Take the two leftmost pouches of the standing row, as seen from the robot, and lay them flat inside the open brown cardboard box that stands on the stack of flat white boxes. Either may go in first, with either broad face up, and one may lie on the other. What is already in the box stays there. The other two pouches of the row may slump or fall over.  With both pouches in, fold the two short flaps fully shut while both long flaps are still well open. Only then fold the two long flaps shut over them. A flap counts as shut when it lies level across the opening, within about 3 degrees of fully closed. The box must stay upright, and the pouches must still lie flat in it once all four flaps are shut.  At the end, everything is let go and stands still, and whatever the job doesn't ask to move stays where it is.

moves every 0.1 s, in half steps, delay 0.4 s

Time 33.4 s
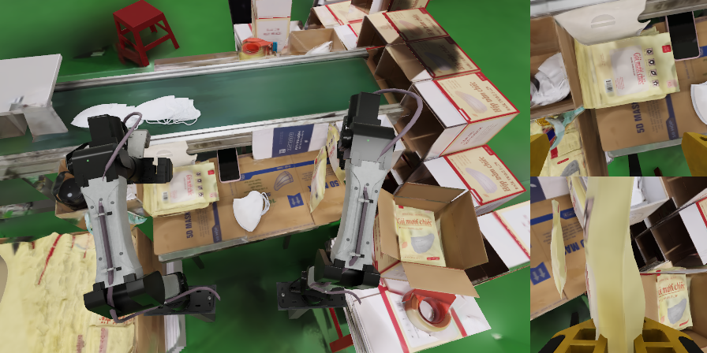C559 R568644353541581542591463481008 L427661350494588546600505503094

R573478436487500466493
R552478449491498472493
R549480445488498473493
R554482443488498473493
R566484436485500469493
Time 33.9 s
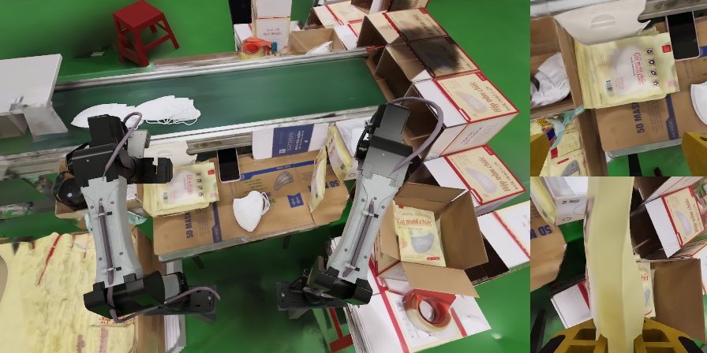C559 R581643346552576538585450483008 L427661350494588546600505503094

R545486448489498475493
R541488448486496478493
R546488446486496478493
R552490444487498476493
R535490457489494482493
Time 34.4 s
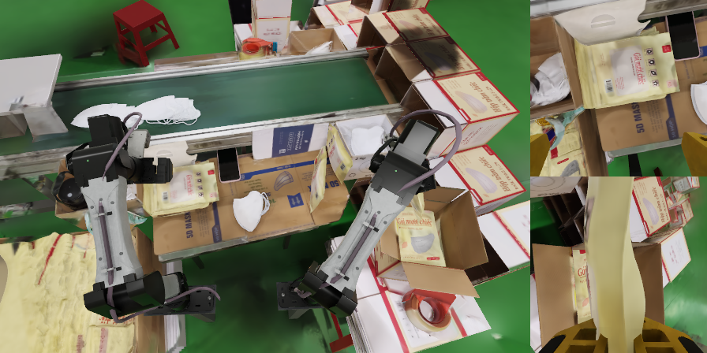C559 R596642336566569531575435485008 L427661350494588546600505503094

R525492465490494484493
R520490470493494486493
R519490471494494489493
R513488475496496489493
R508486482498494490493
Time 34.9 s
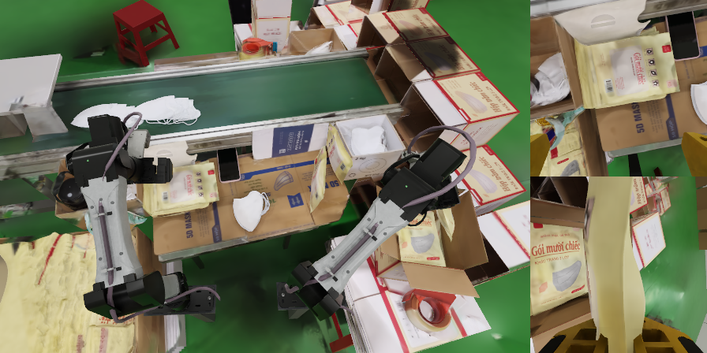C559 R608643326575562523565425490008 L427661350494588546600505503094

R504488486500496491493
R501486487500496491493
R501484487501496492493
R502484486501498492493
R501484487501498492493
